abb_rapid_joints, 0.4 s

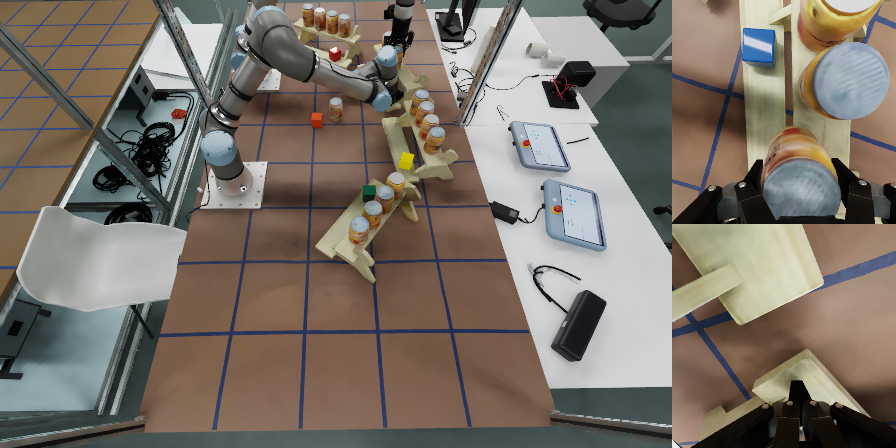R joints 110 -47 80 -142 -79 131, 689 76 60, 22 31 -93, -93 35 -10, 0. L joints -92 -121 -70 -79 90 -112, 702 218 203, 0 0 -100, 94 34 0, 65. Camera 428 -1130 1005, -1 49 -87, 100 0 -1
T_ROB_R: MoveAbsJ [110.0,-46.9,79.7,-142.1,-78.6,131.3], vmax, fine, tool0;
T_ROB_R: g_MoveTo 0.0;
T_ROB_L: MoveAbsJ [-92.0,-120.9,-69.8,-78.9,90.0,-111.7], vmax, fine, tool0;
T_ROB_L: g_MoveTo 65.1;

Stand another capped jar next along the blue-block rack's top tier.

T_ROB_R: MoveAbsJ [110.0,-46.7,79.7,-141.9,-78.6,131.3], vmax, fine, tool0;
T_ROB_R: g_MoveTo 0.3;
T_ROB_L: MoveAbsJ [-90.4,-125.9,-63.3,-80.6,90.0,-110.2], vmax, fine, tool0;
T_ROB_L: g_MoveTo 24.9;
